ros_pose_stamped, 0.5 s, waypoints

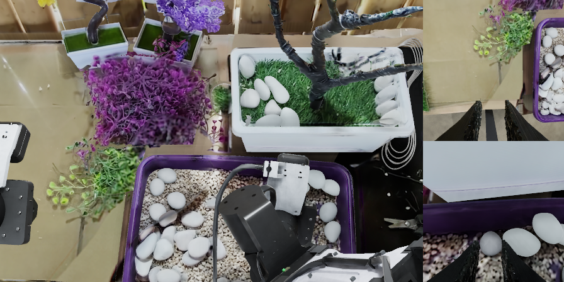R 337 -96 20, 80 -14 -59, -16 -99 2, 25. L 251 234 169, 36 -12 -93, -8 -99 10, 26. Camera 36 6 762, 46 0 -89, 0 -100 0
right_pose: {position: {x: 0.3367, y: -0.0956, z: 0.0199}, orientation: {x: 0.889, y: -0.067, z: 0.451, w: 0.044}}
right_gripper: {position: 0.0254}
left_pose: {position: {x: 0.2512, y: 0.2340, z: 0.1693}, orientation: {x: 0.981, y: -0.031, z: 0.183, w: 0.056}}
left_gripper: {position: 0.0257}

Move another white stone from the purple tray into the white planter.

right_pose: {position: {x: 0.3426, y: -0.0895, z: 0.0179}, orientation: {x: 0.888, y: -0.063, z: 0.454, w: 0.044}}
right_gripper: {position: 0.0251}
left_pose: {position: {x: 0.2513, y: 0.2333, z: 0.1688}, orientation: {x: 0.981, y: -0.033, z: 0.182, w: 0.053}}
left_gripper: {position: 0.0259}
